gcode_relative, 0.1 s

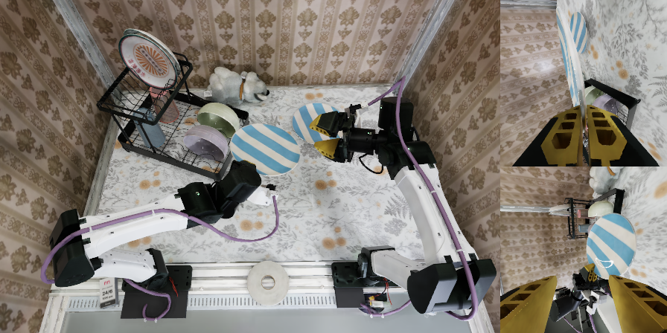R 279 -145 324, 39 86 -33, -12 -31 -94, 68. L 243 30 233, 81 -29 -51, -42 32 -85, 4. Camera -162 8 948, 50 2 -87, -1 -100 -3

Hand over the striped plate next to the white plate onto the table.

T1 G91 G1 X0.0 Y0.0 Z0.0 A0.0 B0.0 C0.0 S68.2
T2 G91 G1 X0.0 Y0.0 Z0.0 A0.0 B0.0 C0.0 S0.0
